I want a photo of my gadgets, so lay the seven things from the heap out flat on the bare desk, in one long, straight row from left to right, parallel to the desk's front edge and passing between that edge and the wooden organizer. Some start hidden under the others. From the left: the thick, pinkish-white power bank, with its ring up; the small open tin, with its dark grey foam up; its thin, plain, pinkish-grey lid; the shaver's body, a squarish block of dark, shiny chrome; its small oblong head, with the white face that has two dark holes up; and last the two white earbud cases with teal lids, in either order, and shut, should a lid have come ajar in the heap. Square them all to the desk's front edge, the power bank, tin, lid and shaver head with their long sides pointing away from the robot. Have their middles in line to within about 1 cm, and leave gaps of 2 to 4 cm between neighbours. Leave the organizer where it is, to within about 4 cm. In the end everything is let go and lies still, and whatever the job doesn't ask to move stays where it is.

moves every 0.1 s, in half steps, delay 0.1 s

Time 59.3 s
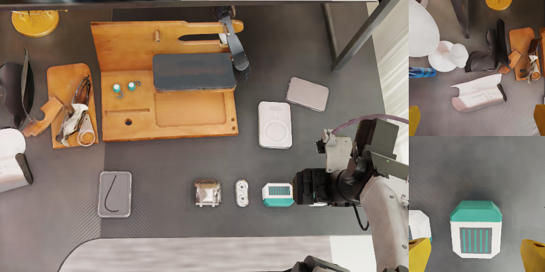C570 R581709296496599515600503502082 L417641313497588547600499508094

R471428563504500496500
R452454600494504497500
R438476616484510498500
R431496626480514498500
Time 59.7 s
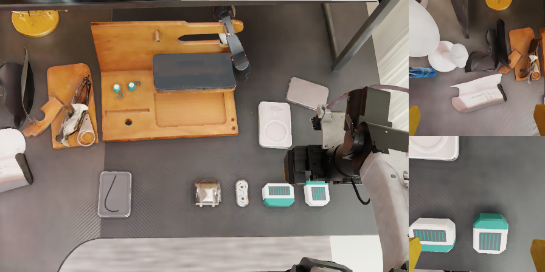C570 R575700306497599513600503505090 L417641313497588547600499508094

R431504628480518498500
R443522609486516499500
R452536592490514499500
R472540553494510497500
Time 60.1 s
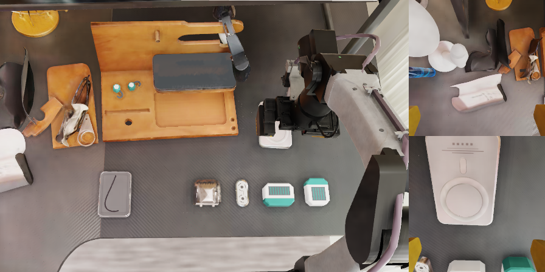C570 R564704325498600500600502499090 L417641313497588547600499508094

R484536535500506498500
R492516523
R495504514
R495500508
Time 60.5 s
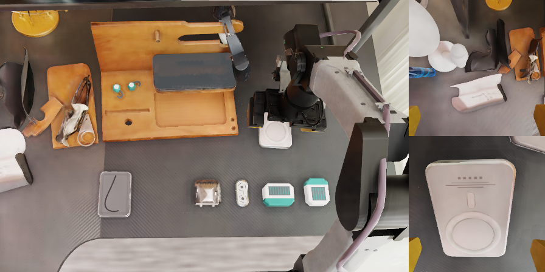C570 R562710330498600498600502495090 L417641313497588547600499508094

R495500508
R495500508
R495500508
R495500508
R495496508
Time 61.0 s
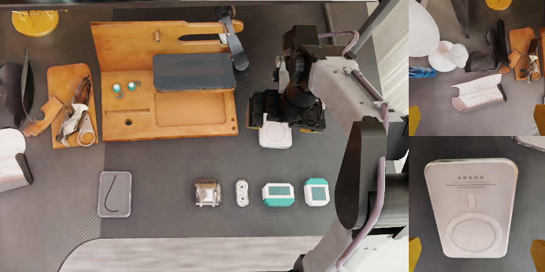C570 R562711329498600498600501496090 L417641313497588547600499508094

R497494508
R499494508
R499496506
R500498504
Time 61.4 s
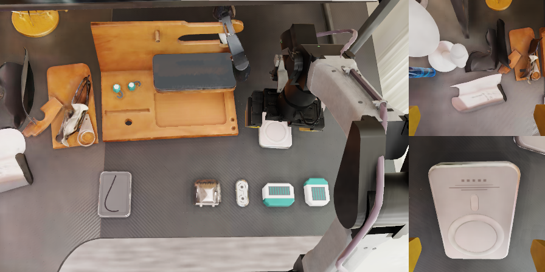C570 R561711330499600498600501496090 L417641313497588547600499508094

hold
hold
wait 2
R500514500500500500496
R500528500
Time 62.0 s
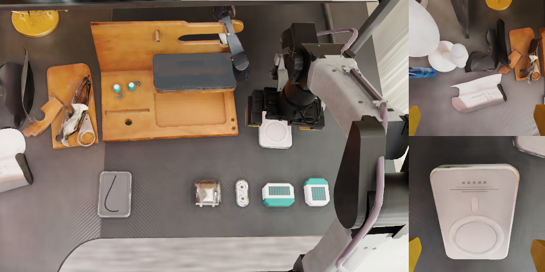C570 R561710331499600499600501496090 L417641313497588547600499508094

R500534496
R500538484
R500538476492500499500
R501536472490500499500
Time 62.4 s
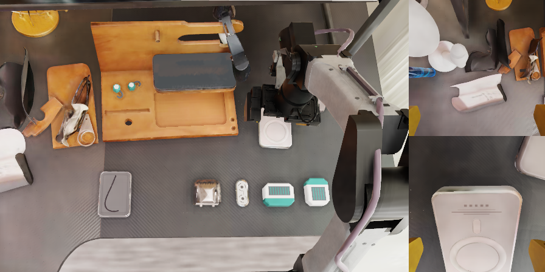C570 R561713334498600503600502496087 L417641313497588547600499508094

R503528472492498499500
R503520474492498499500
R503516474492498499495
R503514474492498499495
